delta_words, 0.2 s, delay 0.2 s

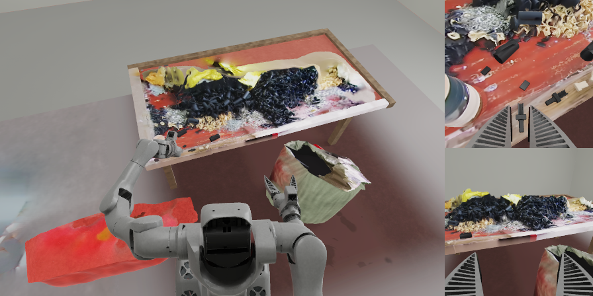R 273 1085 555, -3 36 93, 100 0 4, 119. L -240 1265 821, 10 85 52, 98 0 -19, 26. Camera 1320, 1 83 55, 100 -1 0

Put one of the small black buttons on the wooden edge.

R close 1 L right 9 up 31 away 20 tipnear 1 ccw 12 open 13
